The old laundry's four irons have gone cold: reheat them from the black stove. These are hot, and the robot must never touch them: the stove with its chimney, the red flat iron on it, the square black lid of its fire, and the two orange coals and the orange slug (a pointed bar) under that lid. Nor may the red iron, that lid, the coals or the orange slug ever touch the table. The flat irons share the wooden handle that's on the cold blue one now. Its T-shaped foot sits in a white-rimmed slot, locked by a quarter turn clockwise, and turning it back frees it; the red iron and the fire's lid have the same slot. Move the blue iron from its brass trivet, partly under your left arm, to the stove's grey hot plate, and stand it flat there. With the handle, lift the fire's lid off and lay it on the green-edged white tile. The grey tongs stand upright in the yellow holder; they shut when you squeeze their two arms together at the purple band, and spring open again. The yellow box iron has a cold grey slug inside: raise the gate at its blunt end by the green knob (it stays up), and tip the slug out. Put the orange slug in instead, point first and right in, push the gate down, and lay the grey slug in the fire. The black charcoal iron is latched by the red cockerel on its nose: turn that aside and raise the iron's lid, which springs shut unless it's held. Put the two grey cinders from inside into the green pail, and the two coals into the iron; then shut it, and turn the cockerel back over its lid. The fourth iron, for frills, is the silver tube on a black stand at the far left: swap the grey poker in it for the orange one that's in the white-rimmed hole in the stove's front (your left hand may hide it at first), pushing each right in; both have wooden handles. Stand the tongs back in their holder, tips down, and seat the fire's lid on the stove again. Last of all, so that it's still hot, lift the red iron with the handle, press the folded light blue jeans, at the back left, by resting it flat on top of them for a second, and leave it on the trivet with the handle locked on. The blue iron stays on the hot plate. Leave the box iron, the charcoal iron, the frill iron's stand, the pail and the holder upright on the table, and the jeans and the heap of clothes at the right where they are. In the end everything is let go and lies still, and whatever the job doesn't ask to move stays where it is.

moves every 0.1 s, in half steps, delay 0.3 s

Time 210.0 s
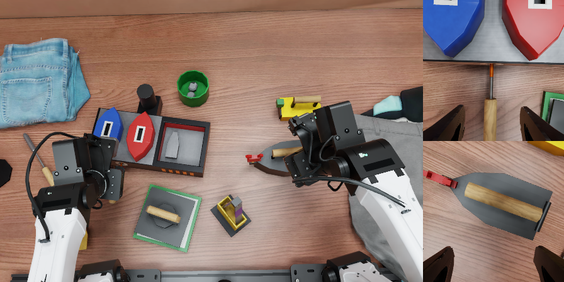C570 R547689305485594529589500545067 L440705301505590543599500487047

L487544488
L488538489496496499500
L492530491496496499492
L492526494496496499492
L492526494496496499500
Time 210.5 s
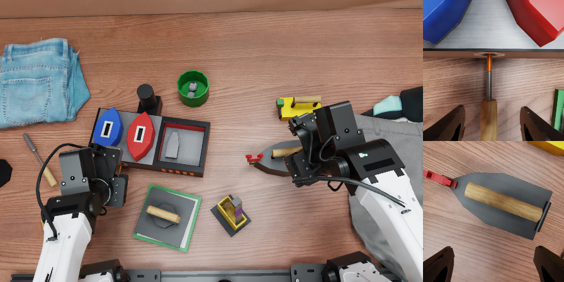C570 R547689305485594529589500545067 L440713299506590543599500485047

L492526494496496499500
L492524494496496499500
L491524496496496499500
L491518496496496499500
L492514494496494499500
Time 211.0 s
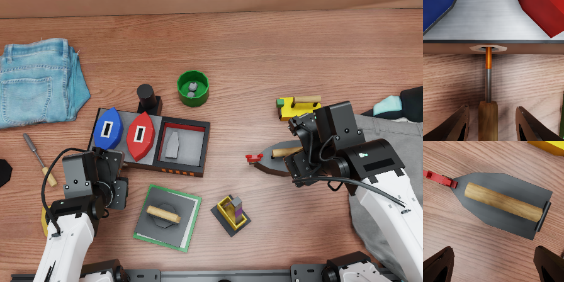C570 R547689305485594529589500545067 L440716299506590543599501485040

L492508494497494500500
L491506496497494500500
L492506497
L491504498
L491504498
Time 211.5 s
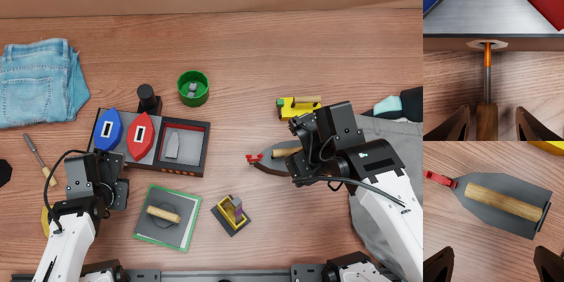C570 R547689305485594529589500545067 L440718299506590542599500485040

L491504498
L494502498
L496502499
hold
hold
hold
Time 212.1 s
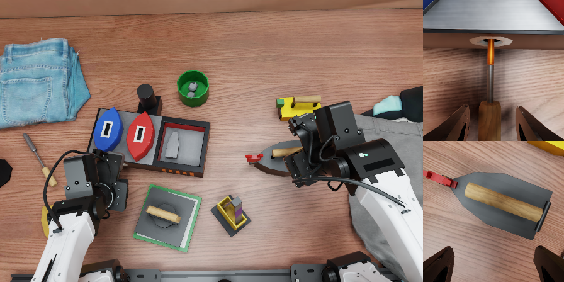C570 R547689305485594529589500545067 L439719298505591541599500486040

hold
hold
L500500500500502500481
L498500499500502500481
L500500500500502500470
